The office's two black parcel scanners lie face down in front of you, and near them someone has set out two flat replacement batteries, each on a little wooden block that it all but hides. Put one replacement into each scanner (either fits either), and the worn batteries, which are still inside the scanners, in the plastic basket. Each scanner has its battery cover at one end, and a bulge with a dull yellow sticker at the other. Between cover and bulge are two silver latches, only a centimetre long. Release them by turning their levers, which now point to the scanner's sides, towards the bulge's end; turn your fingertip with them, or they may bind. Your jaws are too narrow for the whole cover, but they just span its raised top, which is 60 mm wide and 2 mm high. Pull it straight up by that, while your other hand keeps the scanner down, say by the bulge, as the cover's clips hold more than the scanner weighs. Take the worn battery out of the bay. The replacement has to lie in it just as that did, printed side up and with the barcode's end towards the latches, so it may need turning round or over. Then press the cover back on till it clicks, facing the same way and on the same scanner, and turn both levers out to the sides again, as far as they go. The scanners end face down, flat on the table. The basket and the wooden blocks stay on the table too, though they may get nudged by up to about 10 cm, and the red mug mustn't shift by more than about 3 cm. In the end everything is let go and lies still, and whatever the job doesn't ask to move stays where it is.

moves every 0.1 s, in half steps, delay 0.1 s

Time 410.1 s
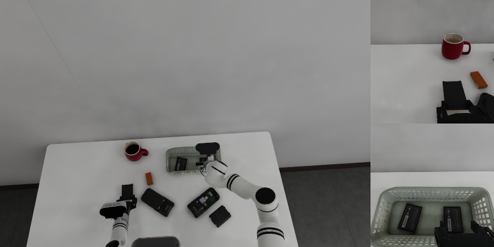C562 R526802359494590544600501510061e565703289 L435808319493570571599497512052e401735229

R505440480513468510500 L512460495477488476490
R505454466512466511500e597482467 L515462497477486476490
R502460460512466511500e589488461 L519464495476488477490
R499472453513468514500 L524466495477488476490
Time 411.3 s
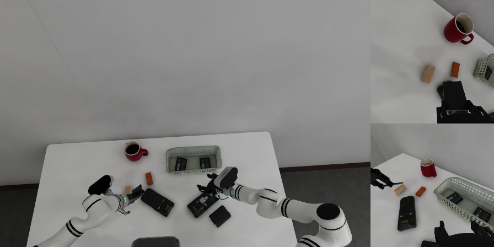C562 R521784329439569540564513575061e600688274 L451789315524592530577463551052e395722253

R487478446516462512500 L542490494475486475490
R483484449514466512500 L543490492476488473490
R480490445511466513500 L543490492476488473490
R471496449512464511500 L543490490475486475490
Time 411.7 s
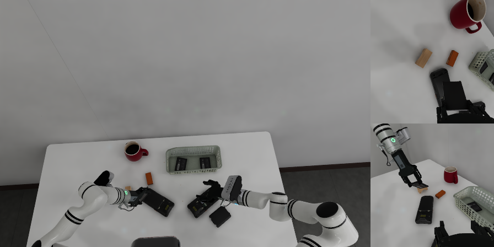C562 R517780318424559529541509591061e600686275 L459787313539590517564460566052e398722257

R462500453512464511500 L544490491475486475490
R451506461513464514500 L545490493476486473490
R446512465513464514500 L545488493476486473490
R448516473508472509500 L544488491475486475490
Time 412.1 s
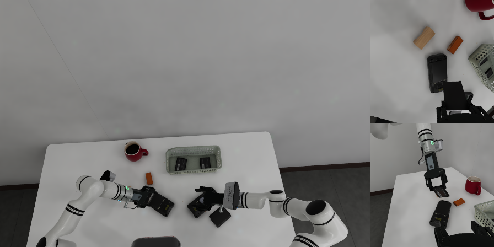C562 R508781309413548511514502599061e595693278 L468785312556582505547463580052e402723260

R450514479505480507500 L544488491476486473490
R470508488503488504500 L546488492476486473490
R488504493 L544490491474486474490
R498500499e506504494 L545488493475488472490
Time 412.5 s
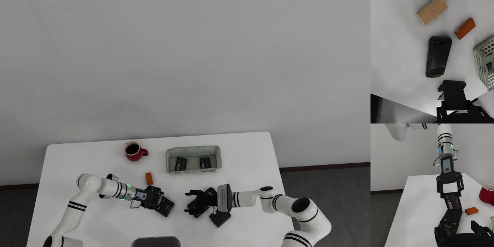C562 R502783307411545504505500600061e590699281 L476783310569573499533469589052e405726261

Re508504493 L545488493476488473490
R504504497 L546488492476486473490
R503502499 L544486491476486473490
L526492494484492484490
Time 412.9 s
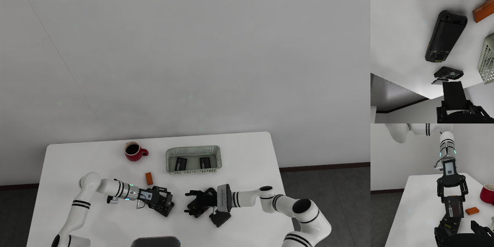C562 R502783307411545504504500600061e590700280 L484781309582558495519480596052e410729262

L522494494487494486490
L527490497487492483490
L529492493485492482490
L518494496490494490490
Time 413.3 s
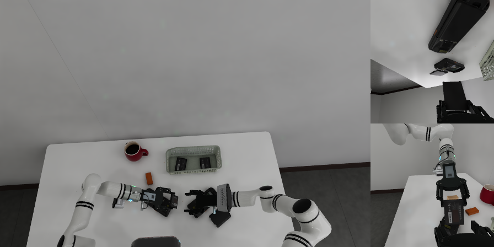C562 R502782307411545504504500600061e591699280 L489780308588548495512489599052e413731262

L515494497493496492490
L514492499492494491490
L515496497490494490490
L515494497490494490490
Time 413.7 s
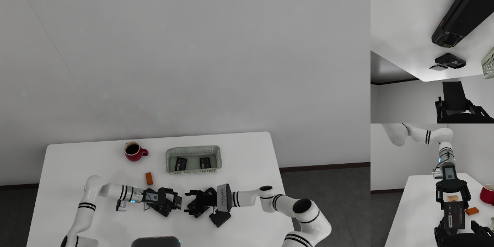C562 R502782307411545504504500600061e591699280 L492779308591542495508495600052e415732261

L516494495490496490490
L513494498493496492490
L507496499
L503496499
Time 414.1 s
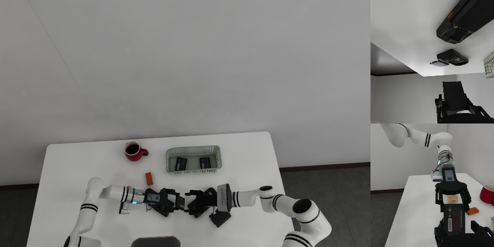C562 R502782307411545504504500600061e591699280 L495779307593537496505499600052e416733261

hold
hold
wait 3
R491504500
R484506500
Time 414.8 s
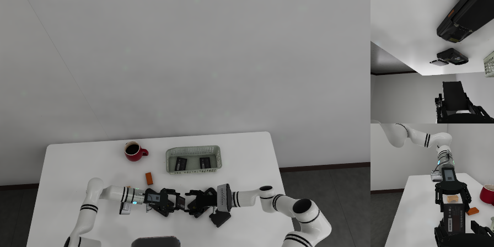C562 R502783307411546504504500600061e590700280 L495778307593536496505500600052e416734261

R482506499
R483504502
R485504503501500503500
R485502503
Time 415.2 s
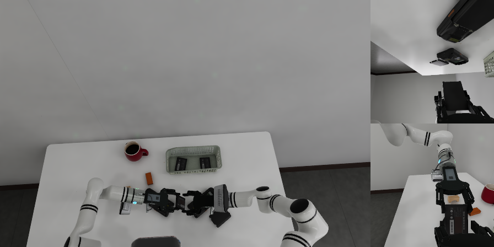C562 R499784307411545504504500600061e589701280 L495778307593536496505500600052e416734261

R488502500
R490504501
R494502503500502500481
R495500502500502500481
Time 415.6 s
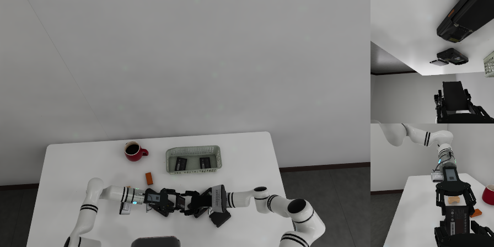C562 R497785307411545504505500600054e588703281 L495778307593536496505500600052e416734261

R497498501502500501488
R499498502502500501491
R499498502500500500491
R497498501500500500491
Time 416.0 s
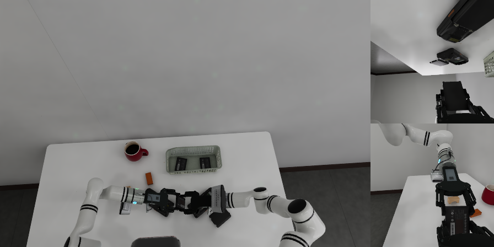C562 R497785307411545504505500600052e588703281 L495778307593536496505500600052e416734261

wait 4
L500500500500500500514
L500500500500500500510
L500500500500500500508
hold
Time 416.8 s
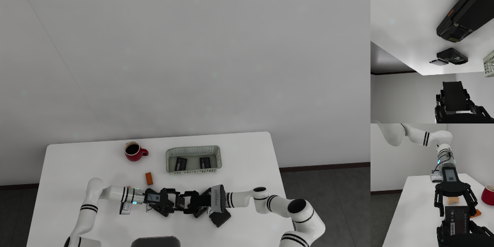C562 R496785307411545505505500600052e588702281 L495778307593536496504500600060e416734261

hold
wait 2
R522498498497506498490 L479494500504504500500
R541496500492514498490 L457488499510508503500
R543500506485526494490 L461490501519514506500
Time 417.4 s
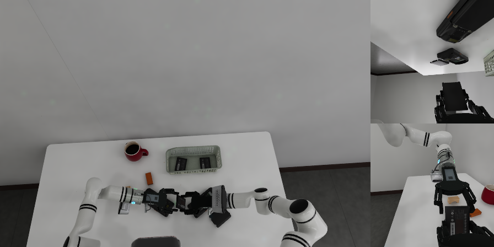C562 R500784306411545507509503600052e591701279 L491777306593537495507497600061e415732262

R531502506482532492490 L476496498527520509500
R525504505481532494490 L487504495528522511500
R527508509480534491490 L489508491528524511500
R526510508480534491490 L492508491529524510500
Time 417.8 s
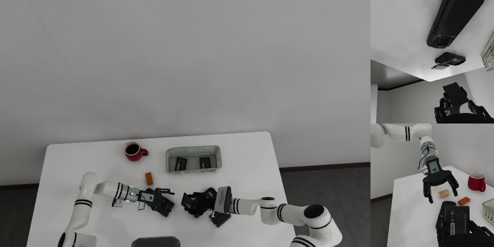C562 R504784308416551518529513595052e597698275 L488777306590543490521480596061e413730264

R524510507481534494490 L494510490531522510500
R526516508479534493490 L497512489531522510500
R525518505479532493490 L497514489529522510500
R522518506480532491490 L498514492528522511500
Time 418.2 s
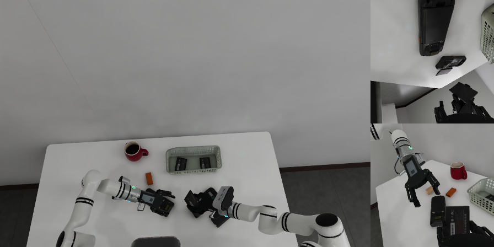C562 R509787310426559531554525581052e603700267 L487780303584553485540460582061e413729264

R520520505480534491490 L498514492528522511500
R516520500479534493490 L499514493529522510500
R518524496476532493490e500546463 L500514491529522510500
R516522500478532494490e491536479 L500514491529522510500
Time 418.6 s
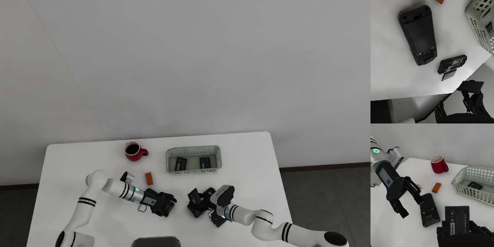C562 R512789312437567538571531563052e606708258 L488782302578561484554449567061e412729264

R515516506483530493490 L500514491529522510500e503510490
R514518503482530492490 L499514490529522510500e502512488
R514518503480530491490 L502512488529522510500
R511516504482530492490 L501514489529522510500
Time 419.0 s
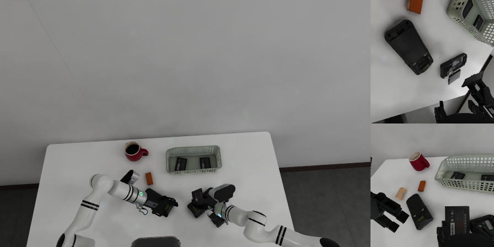C562 R516793313450576541585535539052e603716255 L488784300571569486567441545061e412730262

R511514504481530494490 L502514492529522510500
R511514504481530494490 L500514491529522510500
R512516507482530492490 L502512492529522510500
R512516507482530492490 L500512491529522510500
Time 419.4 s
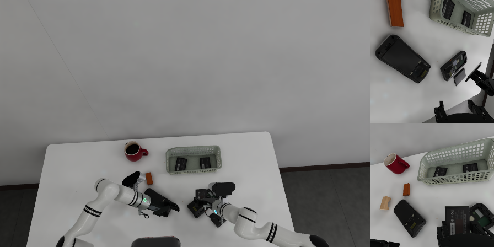C562 R519796314464584540593534513052e597721258 L488787298564577490577439520061e411731260

R514514508482530492490 L500512491529522510500
R512516507482530492490 L500514491529522510500
R513516505482530492490 L499512493529522510500
R511516504481530494490 L499512493529522510500
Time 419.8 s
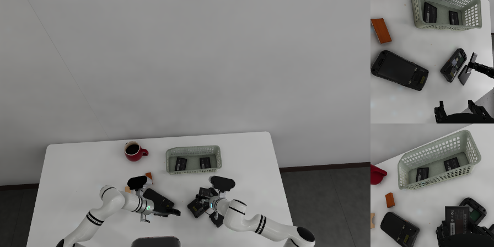C562 R523800316479592534594528483052e588724265 L489790296556583498582444491061e410733257

R511518504481530494490 L499512493529522510500
R510518503480530491490 L500512491529522510500
R510518503480532491490 L502512492529522510500
R508518502481532494490 L501512494529522510500
